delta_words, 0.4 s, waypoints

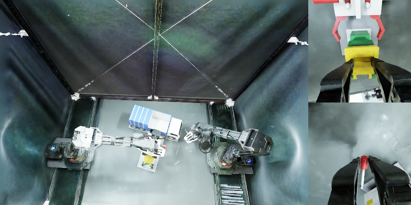R 292 1204 327, 3 100 -6, -84 -1 -53, 11. L 10 1115 202, -1 100 -1, 96 1 -28, 30. Camera 1257, 3 90 44, 100 -3 0

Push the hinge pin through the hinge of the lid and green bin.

R left 18 up 79 near 27 ccw 5 close 7 L right 0 tipaway 0 close 30
